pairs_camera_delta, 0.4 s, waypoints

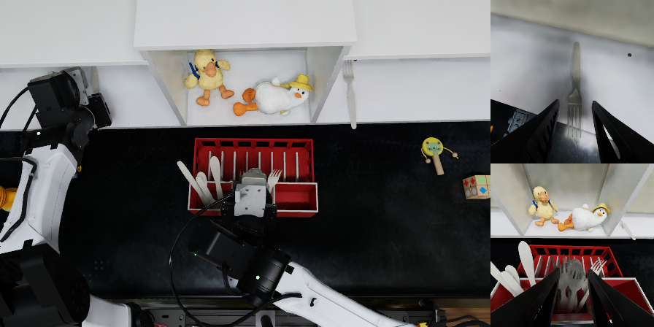R 15 41 689, 10 -72 68, 99 5 -9, 36. L -349 -133 779, -16 -41 90, 97 -25 5, 45. Camera 848, -2 -27 -96

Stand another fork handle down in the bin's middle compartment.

R: position x=+6 y=+14 z=-59 rotation rx=-2.0 ry=-2.1 rz=+1.1 grip=+1 | L: position x=-2 y=+4 z=+40 rotation rx=-1.6 ry=+0.5 rz=+0.3 grip=+1
